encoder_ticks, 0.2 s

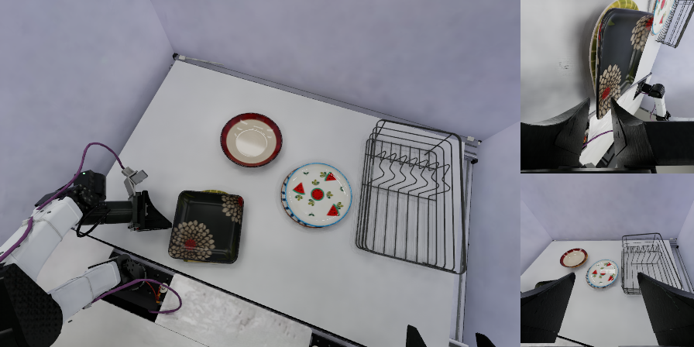R joints 28 22 67 -44 15 10, 148 -269 403, 98 22 2, 22 -96 -18, 92. L joints 36 73 32 -58 53 19, 163 268 72, 41 -69 -59, 17 -58 80, 30. Camera 159 -21 748, 32 12 -94, 33 -94 -1
2363,2300,2807,1553,2219,2167,92,2461,2879,2414,1393,2650,2268,30

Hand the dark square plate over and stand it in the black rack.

2363,2300,2807,1553,2219,2167,92,2428,2873,2392,1476,2653,2203,30
